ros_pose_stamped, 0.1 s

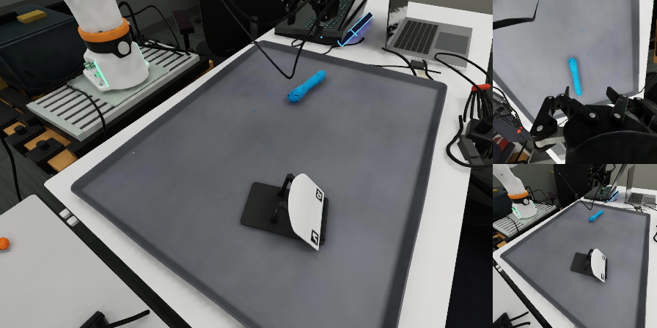R 487 237 168, -1 3 -100, -95 31 2, 88. Camera 741 -351 418, -39 51 -77, 81 58 -3
pose: {position: {x: 0.4873, y: 0.2368, z: 0.1676}, orientation: {x: -0.586, y: 0.810, z: 0.014, w: 0.003}}
gripper: {position: 0.0883}

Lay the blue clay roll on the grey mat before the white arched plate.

pose: {position: {x: 0.5157, y: 0.2575, z: 0.1100}, orientation: {x: -0.667, y: 0.745, z: 0.002, w: -0.002}}
